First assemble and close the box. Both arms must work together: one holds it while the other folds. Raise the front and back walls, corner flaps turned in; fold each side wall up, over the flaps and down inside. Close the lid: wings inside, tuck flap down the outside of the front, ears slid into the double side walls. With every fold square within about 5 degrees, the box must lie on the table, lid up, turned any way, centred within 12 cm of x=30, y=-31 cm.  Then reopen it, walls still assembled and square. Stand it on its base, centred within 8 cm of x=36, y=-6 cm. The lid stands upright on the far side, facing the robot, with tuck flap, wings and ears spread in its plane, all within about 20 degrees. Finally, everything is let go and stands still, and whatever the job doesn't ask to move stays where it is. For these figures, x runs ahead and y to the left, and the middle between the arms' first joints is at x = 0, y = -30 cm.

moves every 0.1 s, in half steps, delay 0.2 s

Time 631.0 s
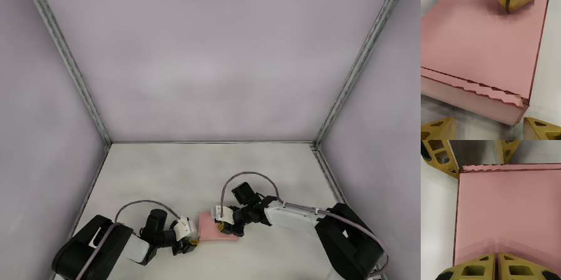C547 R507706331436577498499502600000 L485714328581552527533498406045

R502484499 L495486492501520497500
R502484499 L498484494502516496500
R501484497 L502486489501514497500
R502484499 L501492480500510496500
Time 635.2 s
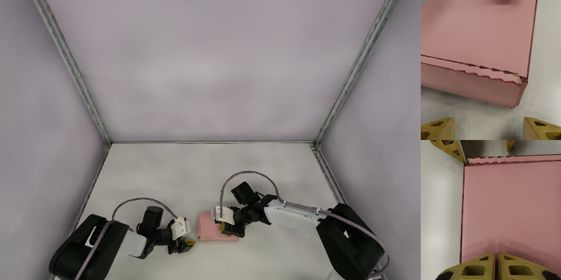C547 R508706330439579496499504600000 L482714328583552521526498403045

R493488507503500505500 L501494490
R493488507504500507500 L501494490
R493488507503500505500 L501494490
R493488507503500505500 L501494490
R493488507503500505500 L501494490
R493488507503500505500 L499496491
R493488507503500505500 L499500491
R493488507503500505500 L497502492
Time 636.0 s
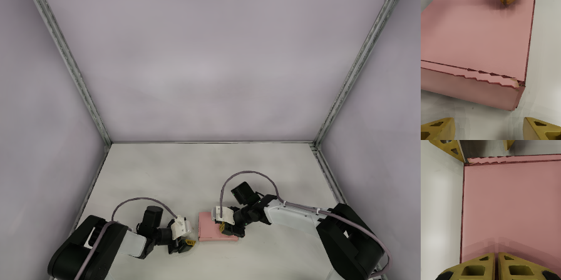C547 R508706330439579496500505600000 L483713328584551521525498403045

R493488507503500505500 L497504492
R493488507503500505500 L498504494
R494490506503500505500 L498504494
R494492506503498505500 L498504494
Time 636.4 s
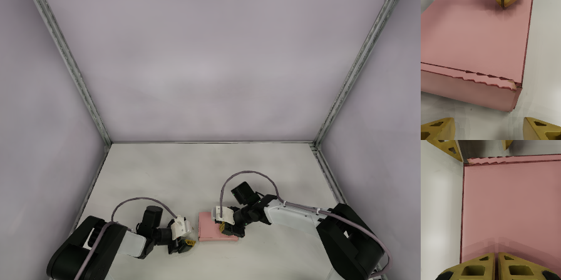C547 R508706330439579496500505600000 L483713327584550520525498403045

R496494505 L498504494
R495496503 L498504494
R495496503 L498504494
R494492502 L499504498498508501500
R490486499 L499502503498514501500
R487490499 L503502508501516502500
